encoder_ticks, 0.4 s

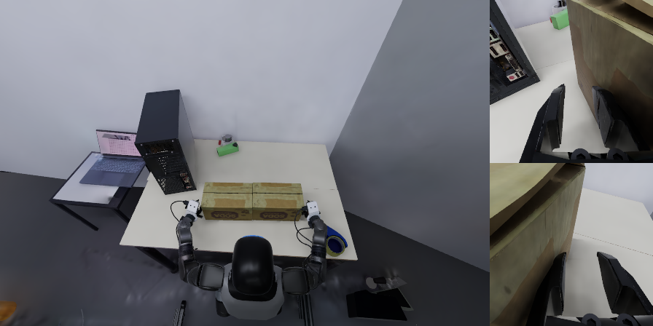R joints -22 -36 -13 14 16 19 30, 399 -274 96, 93 21 -30, 26 -95 15, 29. L joints -17 38 18 10 -14 20 -34, 378 286 93, 93 -21 -31, -27 -95 -14, 29. Camera -127 14 1055, 64 4 -77, 5 -100 -1
1799,1637,1904,2202,2229,2266,2392,29,1855,2477,2257,2162,1888,2272,1659,29

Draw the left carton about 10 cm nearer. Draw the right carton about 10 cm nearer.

1987,1639,1833,1983,2299,2291,2415,30,2022,2434,2308,1948,1835,2293,1656,30
